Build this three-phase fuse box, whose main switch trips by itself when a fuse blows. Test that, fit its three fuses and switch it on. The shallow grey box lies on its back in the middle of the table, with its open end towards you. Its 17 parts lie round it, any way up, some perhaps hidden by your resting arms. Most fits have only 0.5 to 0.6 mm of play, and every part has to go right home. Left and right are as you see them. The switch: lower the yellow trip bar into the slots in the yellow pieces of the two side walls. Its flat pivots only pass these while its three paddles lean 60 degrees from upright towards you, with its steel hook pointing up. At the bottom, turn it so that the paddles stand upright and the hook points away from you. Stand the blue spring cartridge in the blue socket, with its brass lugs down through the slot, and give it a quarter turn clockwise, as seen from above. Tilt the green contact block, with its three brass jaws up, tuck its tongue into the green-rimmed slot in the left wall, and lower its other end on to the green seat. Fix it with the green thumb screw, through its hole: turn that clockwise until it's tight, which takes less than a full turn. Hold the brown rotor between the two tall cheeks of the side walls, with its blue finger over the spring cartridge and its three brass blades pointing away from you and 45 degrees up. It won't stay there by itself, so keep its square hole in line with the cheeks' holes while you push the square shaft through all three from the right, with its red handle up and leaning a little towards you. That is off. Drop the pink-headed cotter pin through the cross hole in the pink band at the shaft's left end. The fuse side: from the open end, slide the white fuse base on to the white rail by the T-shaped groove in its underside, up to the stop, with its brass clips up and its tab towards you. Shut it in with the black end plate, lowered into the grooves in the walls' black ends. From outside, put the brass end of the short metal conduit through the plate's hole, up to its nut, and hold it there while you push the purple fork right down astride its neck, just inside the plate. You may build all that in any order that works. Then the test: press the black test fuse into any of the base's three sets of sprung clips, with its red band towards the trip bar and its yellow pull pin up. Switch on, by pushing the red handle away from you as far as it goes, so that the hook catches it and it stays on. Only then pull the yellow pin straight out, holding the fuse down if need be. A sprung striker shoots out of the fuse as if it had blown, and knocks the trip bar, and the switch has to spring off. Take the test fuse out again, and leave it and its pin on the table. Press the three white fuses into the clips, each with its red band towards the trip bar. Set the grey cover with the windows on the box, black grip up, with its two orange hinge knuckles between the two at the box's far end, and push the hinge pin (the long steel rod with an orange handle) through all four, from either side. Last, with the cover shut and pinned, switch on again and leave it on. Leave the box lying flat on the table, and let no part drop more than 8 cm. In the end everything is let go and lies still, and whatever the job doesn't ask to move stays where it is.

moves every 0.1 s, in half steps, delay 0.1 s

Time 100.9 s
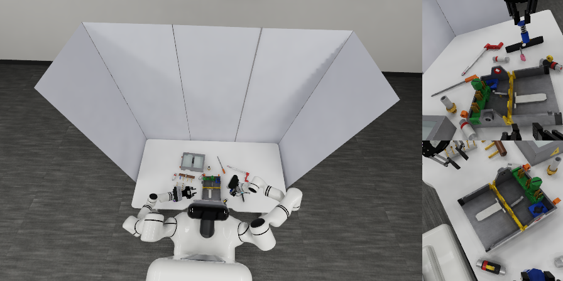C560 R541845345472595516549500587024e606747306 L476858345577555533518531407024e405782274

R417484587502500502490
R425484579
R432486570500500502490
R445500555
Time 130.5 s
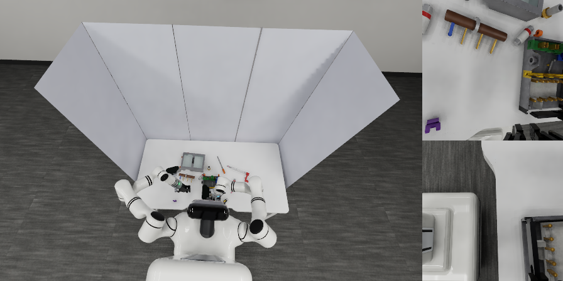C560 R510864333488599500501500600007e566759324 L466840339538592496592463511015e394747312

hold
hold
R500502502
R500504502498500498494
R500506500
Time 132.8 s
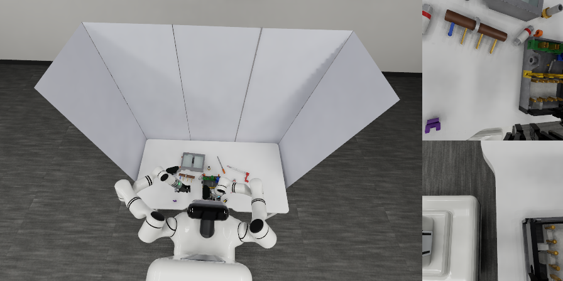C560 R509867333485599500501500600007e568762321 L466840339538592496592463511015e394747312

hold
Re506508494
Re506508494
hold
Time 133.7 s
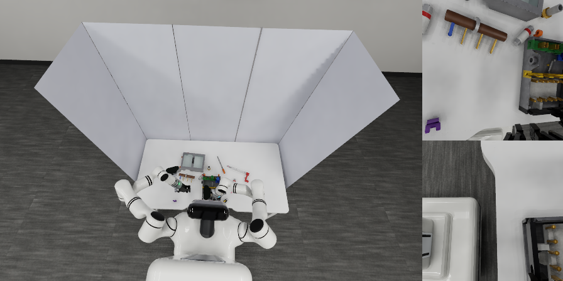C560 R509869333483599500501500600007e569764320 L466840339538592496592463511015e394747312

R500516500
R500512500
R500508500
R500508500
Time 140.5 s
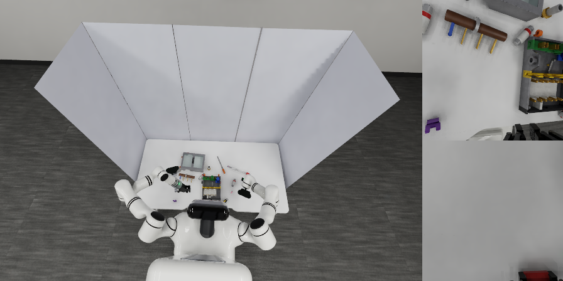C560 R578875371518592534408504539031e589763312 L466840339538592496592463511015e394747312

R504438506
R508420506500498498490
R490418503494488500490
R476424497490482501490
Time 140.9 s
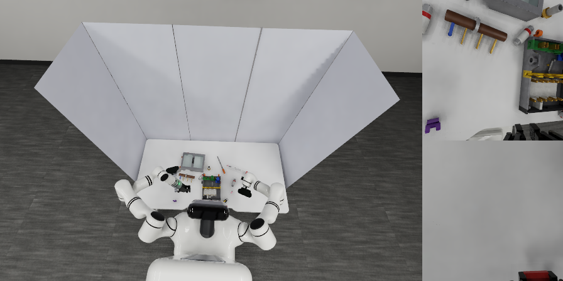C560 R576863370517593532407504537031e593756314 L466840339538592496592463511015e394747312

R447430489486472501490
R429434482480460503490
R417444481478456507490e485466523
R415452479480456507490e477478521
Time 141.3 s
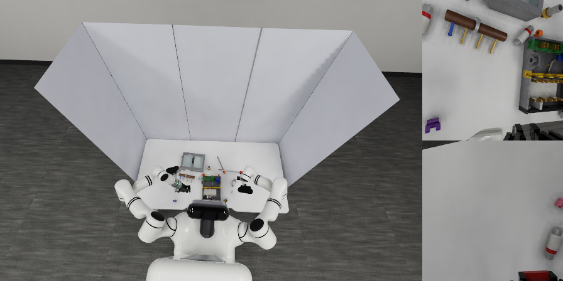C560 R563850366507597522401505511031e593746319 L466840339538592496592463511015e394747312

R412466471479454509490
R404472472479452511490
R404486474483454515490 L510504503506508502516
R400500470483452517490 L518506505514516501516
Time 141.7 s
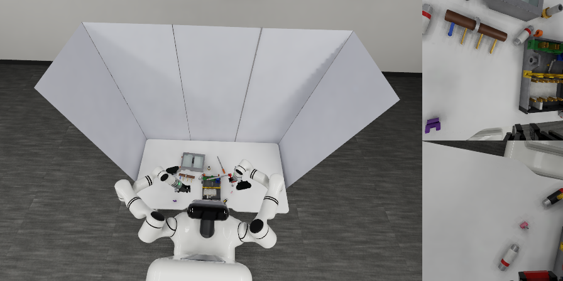C560 R544844360495600508404497474031e587744323 L466841339538593496592463510018e394747313

R410524469485454517490 L536508506530532504510
R410540471485456517490 L545510507541544508500
R426546474489466515490 L561500508547556511491
R434542476491474515490 L563494512551560515491
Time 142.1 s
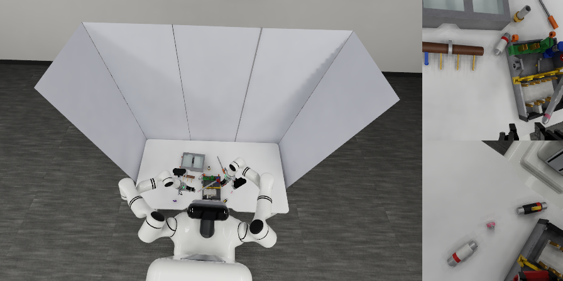C560 R527849355483598493419483444031e576749325 L473842341533594509593469478029e398750315

R457532485495484510490 L567500512549562517494
R469522490496492506490 L561514510547558521500
R484510497498494504490 L551524507537546520500e565552516
R494502500 L542530503529534516500
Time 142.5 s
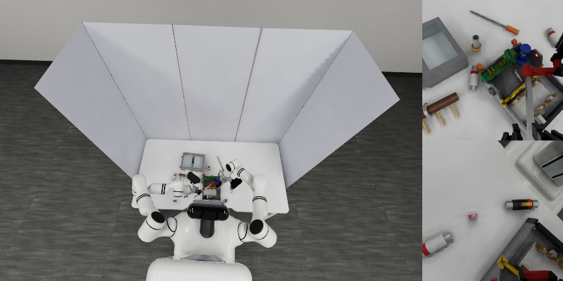C560 R519855352478597487428475435031e569755325 L485844344528592528576497435022e409756322

R498498502 L526526504519522513500
L520518501512516507500
L508508506506508504500
L500504498
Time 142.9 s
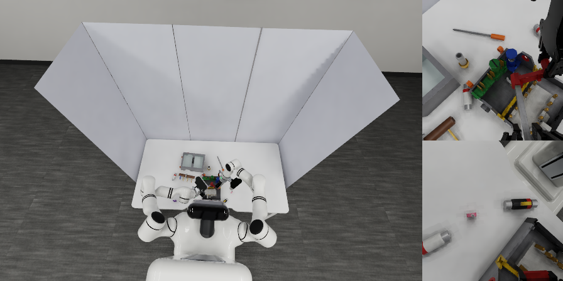C560 R518856352478597487428475435031e568755325 L490849344526590536565511425022e417762322

Le500508494
Le500510494
hold
hold
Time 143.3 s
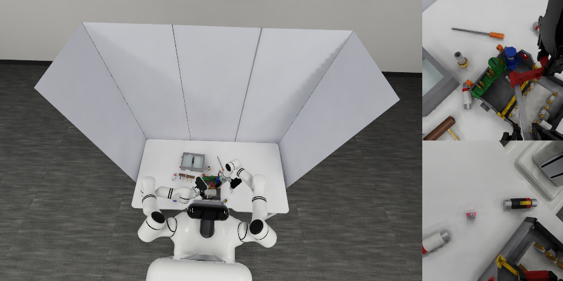C560 R518855352478597487428475435031e568755325 L490849344526590535565511424022e417763322

hold
L512502507
L521504517
L534508528500498500500
L544512535
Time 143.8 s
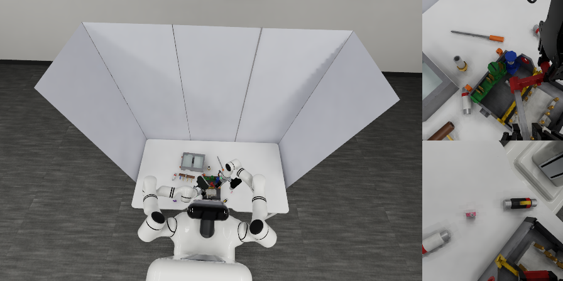C560 R518855352478597487428475435031e568755325 L493850347525590536565512425022e420764323

L538522530e534520498
L523534523e521524489
L511536511
L508526508
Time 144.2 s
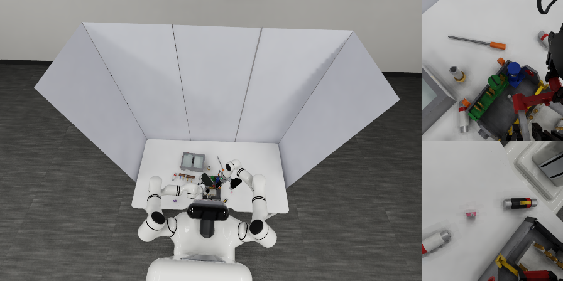C560 R518855352478597487428475435031e568755325 L499855353525590536565511425022e426767323

L504518504
L500514504
L500510502500498500478
L498506500500498500478
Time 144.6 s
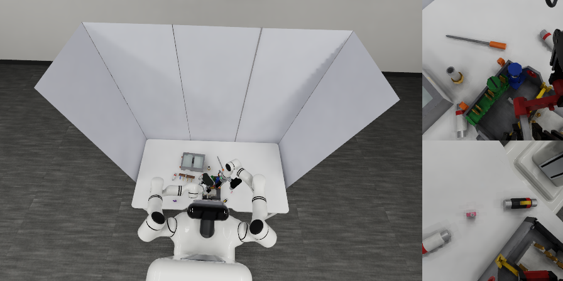C560 R518855352478597487428475435031e568755325 L500858354526590536565511425016e428768322

L498502500500500500490
L498502498500500500491
L498502498500500500491
L498502498
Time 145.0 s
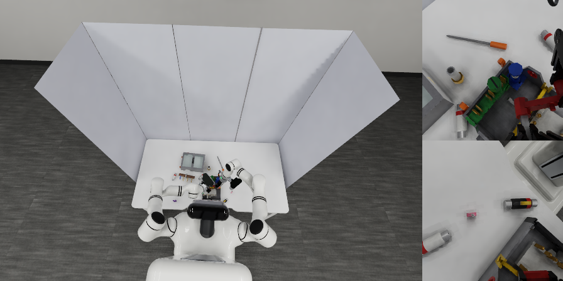C560 R518855352478597487428475435031e568755325 L500858354526590536566511425010e428768322

hold
hold
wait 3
R500500500500500500514
R500500500500500500508
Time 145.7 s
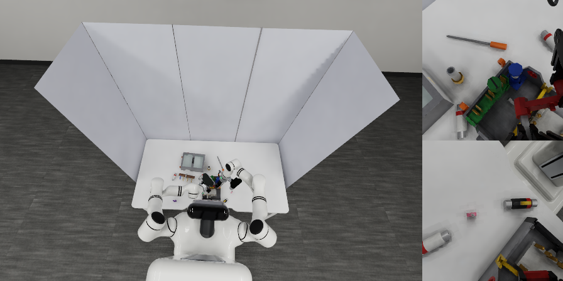C560 R518855352478597487428475435032e568755325 L500858354526590536566511425010e428769322

hold
L502498504
L502498504
L502498504
R506484502
R508468504
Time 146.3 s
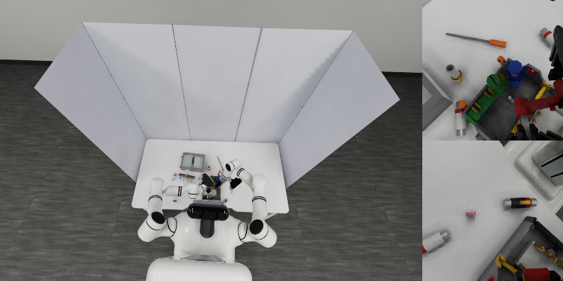C560 R518855352478597487428475435039e568754325 L500859353525590536566511425010e428769322

R512456507
R516450507500502498500
R536464502496516494487
R552482495494528492487
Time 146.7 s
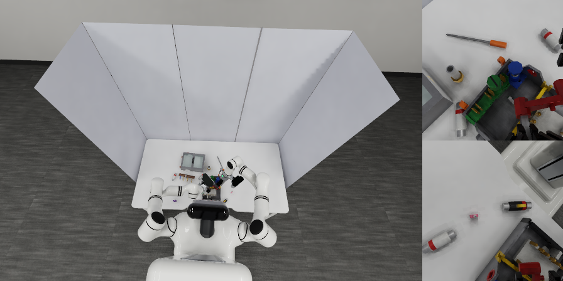C560 R521846352479597487426475437036e573750326 L500858354526590536566511425010e427768322

R579494485489542489492 L498500496495504490491
R597498480487552485500 L496502494491506483491
R605498476487556483500 L493506486484506473491
R601496474487558485500 L501506480480510465491
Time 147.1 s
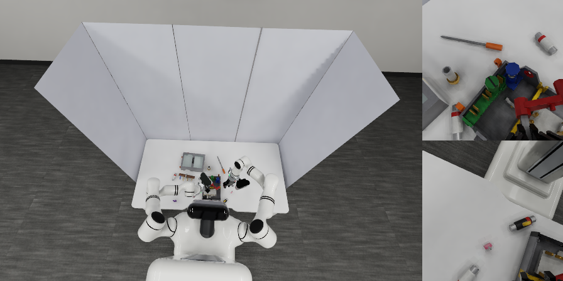C560 R536844349483597486408479467026e584747323 L501858353536588531563502422010e422767321

R582490469489560491500e570498460 L512506471482506473491
R562484464492562494500e569498454 L534502468487500479491e491512485
R530478458492556502500 L571498450489498487491e523546475
R501470458494552508500 L587496441490492495491
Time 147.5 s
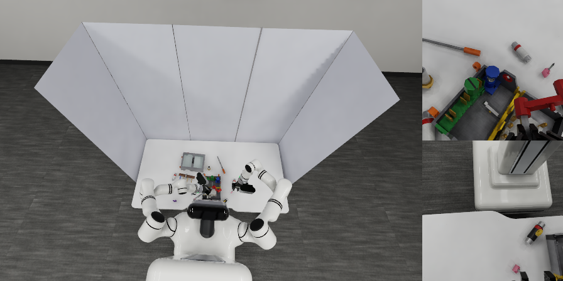C560 R550841343481597486402483513026e597745315 L506859347552583521559483421010e417767319

R469464456495550518500 L600492438491494490491
R453460455495548524500 L593496446489494489491
R468472464494542526500 L568502466485496485491
R486486475494538528500 L555502481481498477491
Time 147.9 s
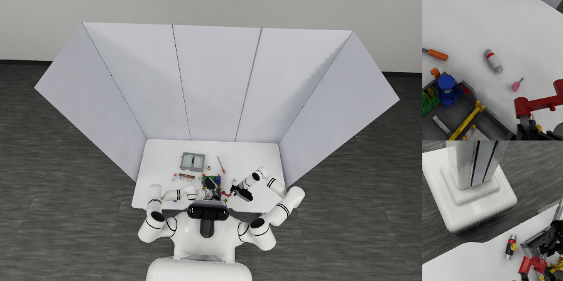C560 R542833335463593492417471547026e609744304 L524858337557580517560473425010e426775315

R518508493494538530500e539538410 L532506494479500477491
R538520502496534534500e526550404 L522504501481500479491
R550532503492530533500 L513502511481498481491
R549532507492526531500 L513502509481498481491
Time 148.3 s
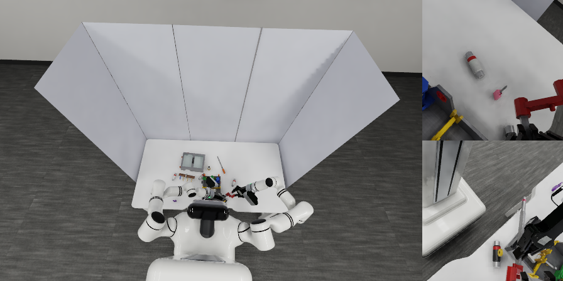C560 R547834335442582502438455564026e615751288 L531859335569572506553456428010e429772319

R531524508493518522500 L512502505479494481491e503552448
R516516499495512516500 L512500493477494483491e509544455
R504504502499506510500 L507502490484496493491
R500504496 L506500492494498498491
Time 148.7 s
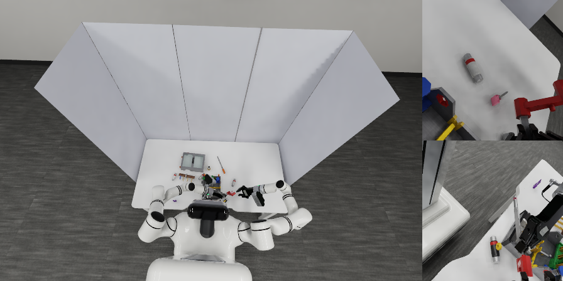C560 R553838337432573507452449571026e614757283 L532860337575566500549444433010e431778313

R496500498 L504498494
L502500494
hold
hold
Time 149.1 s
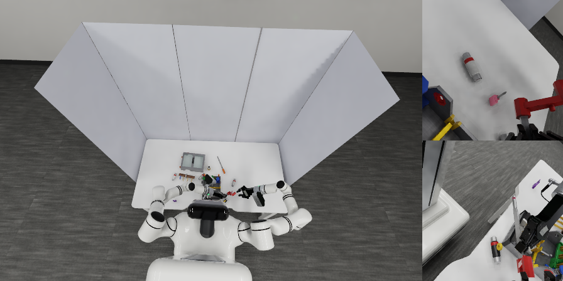C560 R553838337431573507453449572026e614758283 L533859337576565499549443434010e431778313

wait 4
R490514501
R478526501
R468536500500498502500
R462540504
R464536502
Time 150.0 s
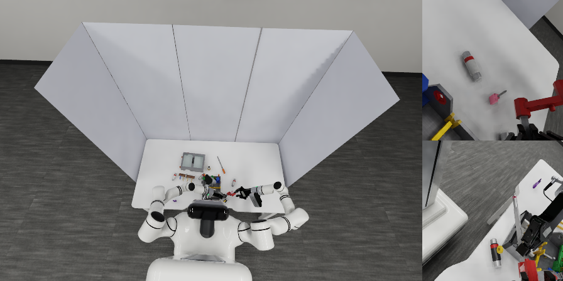C560 R549844337431572507454448572026e611761284 L533860337576565499549443434010e431778313

R468526504
R478520503
R482518503
R486514501
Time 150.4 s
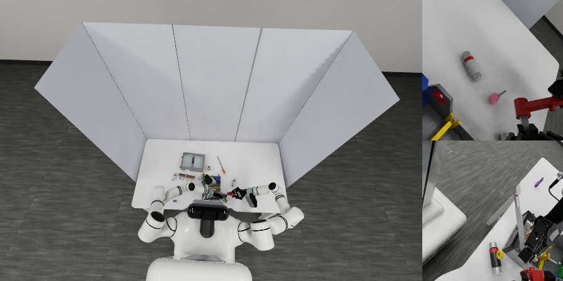C560 R543849337430571507454448572026e608765285 L533860337576565499549443434010e431778313

R488510501
R492510500
R492510502
R494506500502500500480
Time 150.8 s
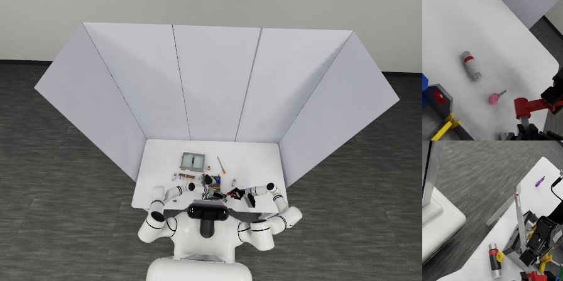C560 R541851337430571507454448572026e607767286 L533860336576565499549442434010e431778313

R498502500502500500480
R500502498500500500490
R500500502500500500492
R500498502500500500492
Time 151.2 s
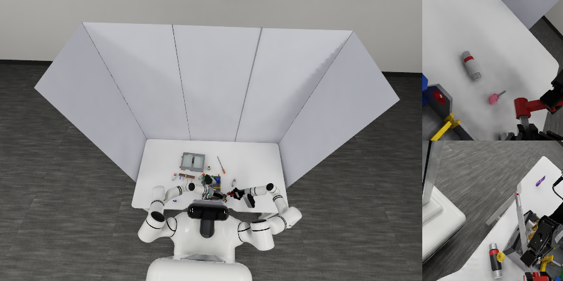C560 R541852337430571507454448572015e606767286 L533859336576565499549442434010e431778313

R500498502500500500492
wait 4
L500500500500500500514
L500500500500500500508
L500500500500500500505
hold
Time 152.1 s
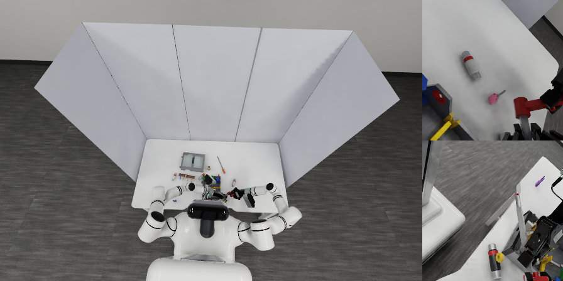C560 R541851338430571507454448572015e606767286 L533859336576565499549442434018e431778313

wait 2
L488490501
L476480501
L456468505
L444456503
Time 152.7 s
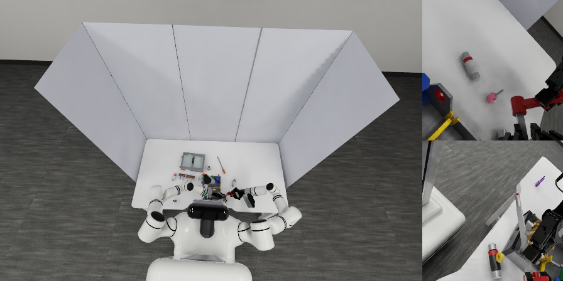C560 R541851338430571507454448572015e606767286 L530856336576565499548442435018e426776314

L438448508500496502510
L441444512498492504510
L455442517496484506507
L469442520494478508500
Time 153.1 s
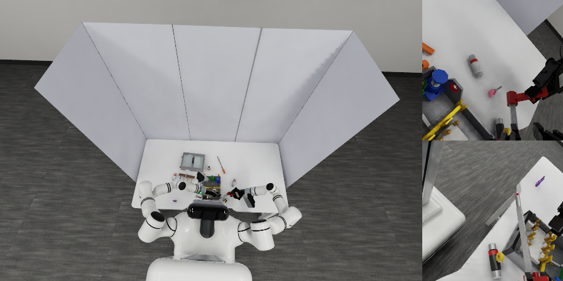C560 R541851338430571507454448572015e606767286 L519845337575566501554440440026e414766317

L481440521498480508500
L485436525501480510500e476480495
L480428529495466512500e470522468
L472428538491454513500
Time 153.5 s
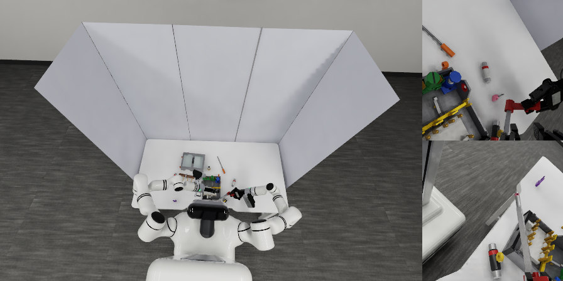C560 R541851338430571507454448572015e606767286 L515832340569571511568440458027e409755322

L462444536489446513500
L458452539489438511500
L448476539490434507500
L444488541492432504500
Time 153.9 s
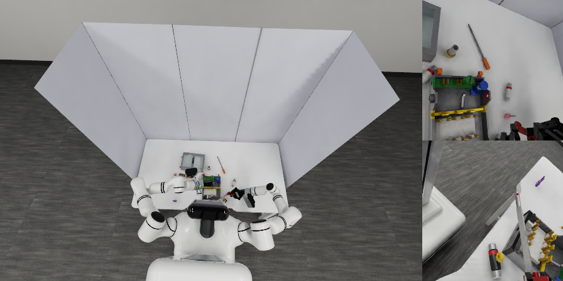C560 R541851338430571507454448572015e606767286 L507821348554578531582443499027e410760319

L440510538494430502500
L444520539498432498500e540570462
L444542531498438496500e533576444
L446554531500438492500
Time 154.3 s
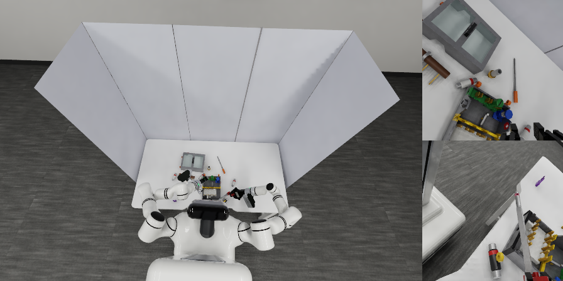C560 R541851338430571507454448572015e606767286 L495823357533580550572444541027e416772313

L450574527502444492500
L453584525506450494500
L457592521506456494500
L465596518506460492500
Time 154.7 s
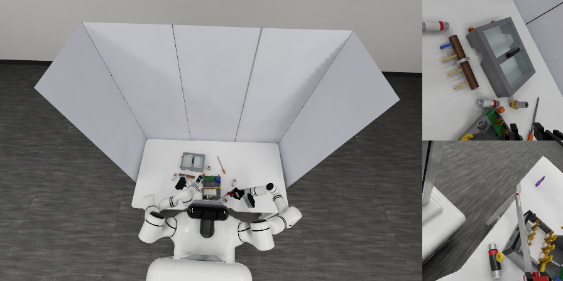C560 R541851338430571507454448572015e606767286 L484838363515577563546439564027e421784300

L467598518508464492500
L469596516508466494500
L475580512508474496500
L483564509506480496500e528506496
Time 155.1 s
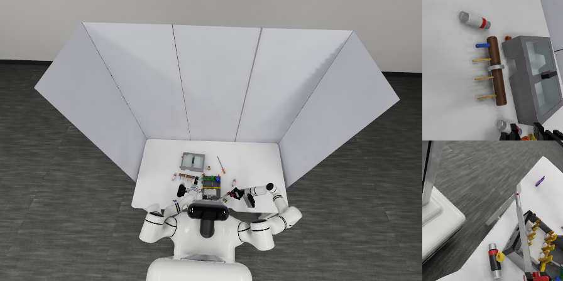C560 R541851338430571507454448572015e606767286 L477858368501572569523432570027e427789290

L486544507504486496500e517500511
L492526508504494500500
L498514504
L502504500
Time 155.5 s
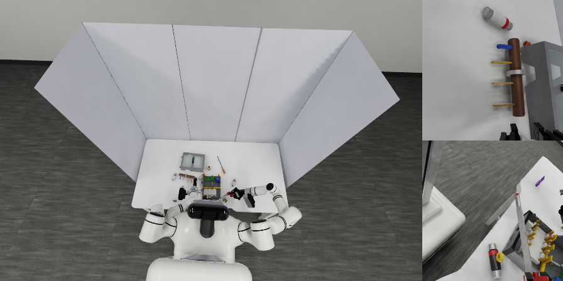C560 R541851338430571507454448572015e606767286 L474866369497570571514430570027e431790290

hold
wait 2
L484500505
L467502510
L447506513
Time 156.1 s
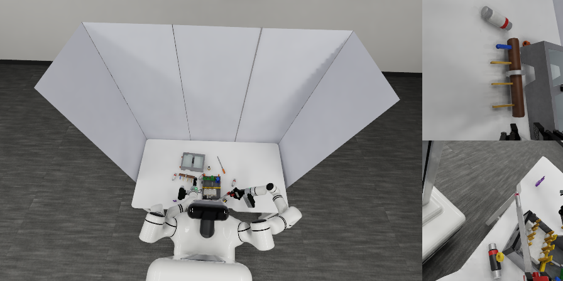C560 R541851338430571507454448572015e606767286 L473866370497570571515430570027e430790290

L439506516
L453512521e469484522
L471518524e488488529
L491518523
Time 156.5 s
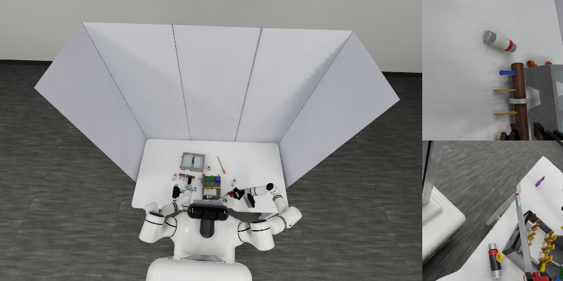C560 R541851338430571507454448572015e606767286 L463868373497570571514430570027e424788292

L495518518
L499514514
L501510512
L499510510
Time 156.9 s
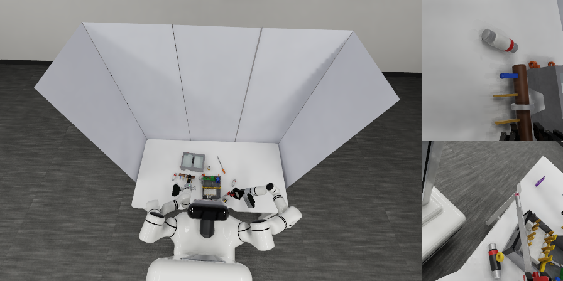C560 R541851338430571507454448572015e606767286 L462872376497570571515430570027e425787295

L499508510e503494520
L498504506500498500482e501494516
L498500504498500500482
L496502500498500500489
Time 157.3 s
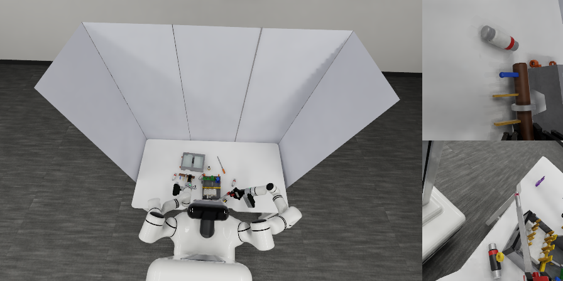C560 R541851338430571507454448572015e606767286 L463873378497570571514430570021e426786298

L498500500500500500489
L498500500500500500489
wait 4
R508498508498506498490 L500484500
R519494515496512496490 L500468500
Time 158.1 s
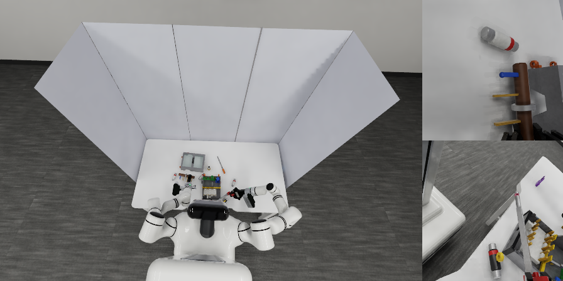C560 R541851338430571507455448572015e607767286 L462872378497571571515430570021e425786298

R538490530494520494490 L498446502
R553490541490528493490 L496434500
R565504552487536491490 L502440500499510510490
R572518560489540491490 L510452497495520518490
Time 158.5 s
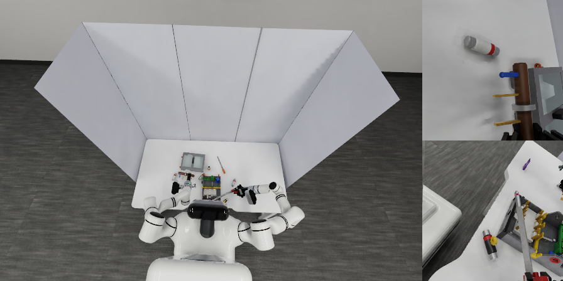C560 R550850344436575514467456583015e609764286 L463861378497571570517431570021e420783300

R578522557492540492490 L524466495494540530490
R581518553492538494490 L533476490491556543490
R577508541492530496490 L537484490491566549490
R570500534496522498490 L544486491491570551490
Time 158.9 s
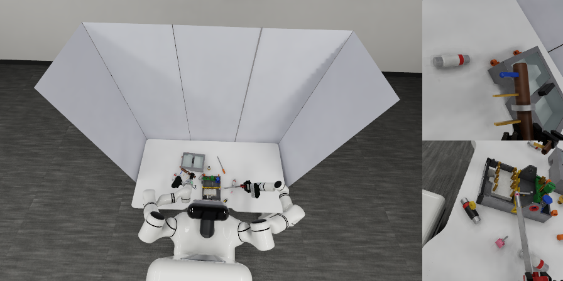C560 R567855355445580525490464593015e609763288 L468856375501575566557445561021e419777309

R550500525496518498490 L541492489493572551490
R531504520496514498490 L543494489495574546490e519464543
R495510516500508500490e488514503 L541498489495576544490e518470531
R467516510e486522497 L543502487495574542490
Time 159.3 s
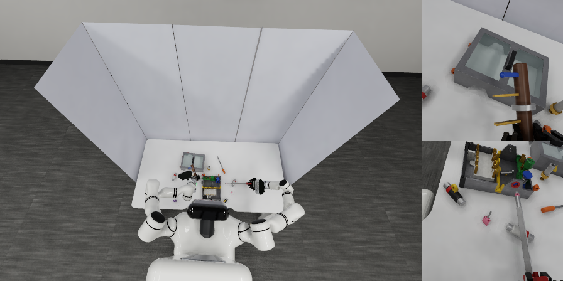C560 R577855360450581530501466594015e608762290 L477855372507580559596478519021e422768321

R456518499 L543502489499576542490
R468514498 L543500489501578542490e528470528
R482508497 L542496491500578540490e521476519
R492504496 L543494487500576536490
